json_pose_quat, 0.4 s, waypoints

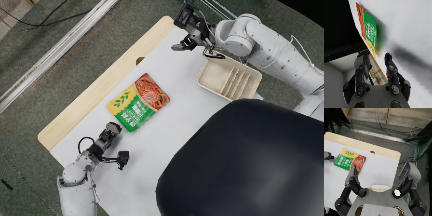R 449 -336 257, 76 24 -61, 30 -95 0, 120. L 416 63 43, 16 -85 -49, -10 48 -87, 38. Camera 195 20 1104, 13 -14 -98, -73 -69 0
{"right": {"position": [0.449, -0.336, 0.257], "rotation": [0.069, -0.886, -0.134, -0.439], "gripper": 0.120}, "left": {"position": [0.416, 0.063, 0.043], "rotation": [0.044, -0.086, 0.860, -0.501], "gripper": 0.038}}

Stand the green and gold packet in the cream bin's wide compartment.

{"left": {"position": [0.417, 0.054, 0.037], "rotation": [0.044, -0.074, 0.863, -0.497]}}
